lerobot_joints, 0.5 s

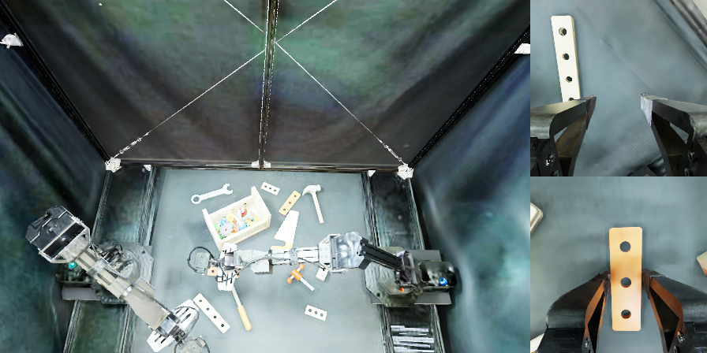R joints -1 43 -23 -1 49 5, 10 132 13, 2 34 -94, 100 -8 0, 30. L joints -37 -10 37 1 55 6, -173 229 107, -7 -11 -99, -72 70 -3, 42. Camera -225 26 1227, 45 -3 -89, 1 -100 4
{"right_j1.pos": -0.8, "right_j2.pos": 43.2, "right_j3.pos": -23.2, "right_j4.pos": -1.4, "right_j5.pos": 48.7, "right_j6.pos": 5.0, "right_grip.pos": 51, "left_j1.pos": -37.2, "left_j2.pos": -10.2, "left_j3.pos": 36.8, "left_j4.pos": 0.7, "left_j5.pos": 55.2, "left_j6.pos": 6.5, "left_grip.pos": 71}

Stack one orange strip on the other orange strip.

{"right_j1.pos": -1.8, "right_j2.pos": 35.2, "right_j3.pos": -18.3, "right_j4.pos": -0.8, "right_j5.pos": 51.8, "right_j6.pos": 3.7, "right_grip.pos": 0, "left_j1.pos": -37.2, "left_j2.pos": -10.2, "left_j3.pos": 36.8, "left_j4.pos": 0.7, "left_j5.pos": 55.2, "left_j6.pos": 6.5, "left_grip.pos": 71}
